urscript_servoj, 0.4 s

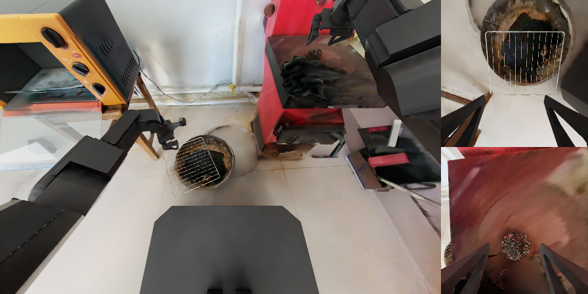R joints -76 21 36 -30 -40 -2 74, 828 -348 644, 44 -3 -90, -7 -100 -1, 79. L joints 34 -28 -30 58 24 -57 -62, 584 254 334, 9 -18 -98, -91 -41 -1, 90. Torso joints 260. Base. Camera 219 26 898, 50 0 -86, 0 -100 0
servoj([-1.3281, 0.3674, 0.6257, -0.5233, -0.7057, -0.0347, 1.2833]) # right
rq_move(53) # right
servoj([0.5919, -0.4846, -0.5289, 1.0072, 0.4228, -0.9991, -1.0756]) # left
rq_move(26) # left
set_torso([0.260])
set_base([0.000, 0.000, 0.0000])

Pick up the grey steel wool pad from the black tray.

servoj([-1.3138, 0.3674, 0.6257, -0.5191, -0.7057, -0.0323, 1.2716]) # right
set_base([0.000, 0.000, -0.0005])
